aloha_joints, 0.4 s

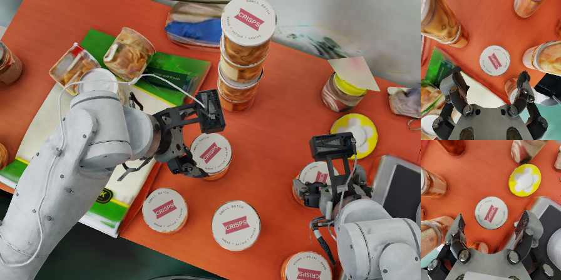R joints -77 -60 66 -115 -64 14 72, 427 -173 114, 54 18 -82, 32 -95 0, 110. L joints 63 -74 -68 -96 54 -39 -76, 441 77 129, 24 -51 -82, -90 -43 0, 110. Camera 230 9 936, 27 5 -96, 20 -98 0
[1.101, -1.298, -1.181, -1.677, 0.937, -0.682, -1.321, 0.92, -1.339, -1.039, 1.156, -2.015, -1.126, 0.249, 1.250, 0.92]

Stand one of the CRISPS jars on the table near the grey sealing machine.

[1.025, -1.258, -1.055, -1.630, 0.908, -0.635, -1.263, 0.91, -1.371, -1.041, 1.113, -1.909, -1.123, 0.238, 1.119, 0.91]
